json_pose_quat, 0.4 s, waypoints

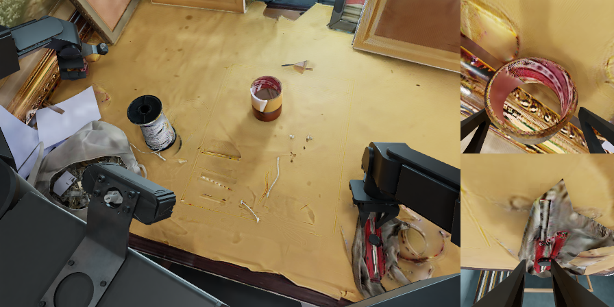R 448 -284 40, -44 -18 -88, 38 -92 0, 28. L 533 667 63, 4 58 -82, -70 -57 -43, 99. Base. Camera 169 -177 759, 37 31 -88, 47 -88 -11
{"right": {"position": [0.448, -0.284, 0.040], "rotation": [0.047, 0.950, 0.190, -0.243], "gripper": 0.028}, "left": {"position": [0.533, 0.667, 0.063], "rotation": [0.286, -0.880, 0.365, 0.099], "gripper": 0.099}, "base": [0.000, 0.000, 0.000]}

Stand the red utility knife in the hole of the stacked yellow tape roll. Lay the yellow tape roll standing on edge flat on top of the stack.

{"right": {"position": [0.448, -0.286, 0.032], "rotation": [0.046, 0.951, 0.185, -0.244], "gripper": 0.029}, "left": {"position": [0.537, 0.679, 0.047], "rotation": [0.287, -0.881, 0.363, 0.095], "gripper": 0.100}}
